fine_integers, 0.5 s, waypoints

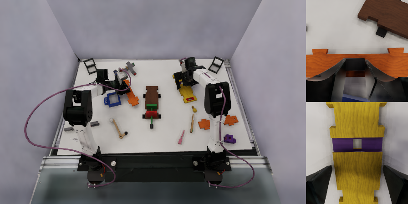R 501 -209 27, 45 13 -88, 29 -96 0, 93. L 453 166 69, 39 -81 -44, -90 -44 0, 34. Camera -184 -1 961, 51 1 -86, 0 -100 -1
50124,-20949,2715,-29520,-4305,-7379,9326,45343,16581,6926,19311,-12050,12027,3383

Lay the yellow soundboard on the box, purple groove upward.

50401,-20832,2153,-29528,-4318,-7364,9395,45345,16577,6936,19327,-12051,12004,0
